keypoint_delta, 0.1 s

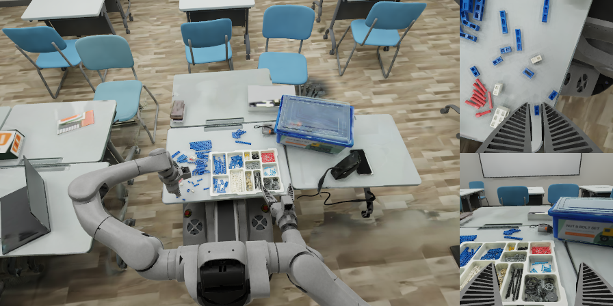R 188 1112 502, -7 37 93, 100 3 7, 119. L -302 1235 525, 0 100 0, 37 -1 -93, 16. Camera 1271, -2 85 53, 100 3 0

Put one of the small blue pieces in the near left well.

L492502494498500506502500497
